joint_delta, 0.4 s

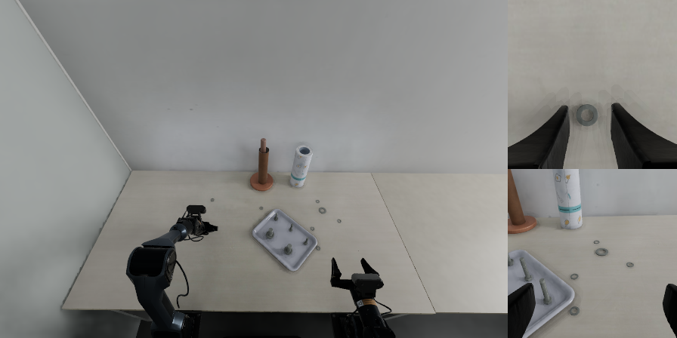R joints 1 0 2 6 19 -2, 180 -292 175, 97 -1 -24, -1 -100 -3, 100. L joints -3 105 -51 -1 18 -1, 376 281 32, 39 -1 -92, -3 -100 0, 32. Camera -61 43 952, 66 0 -75, 0 -100 0

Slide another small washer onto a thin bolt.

L506529511491462515501
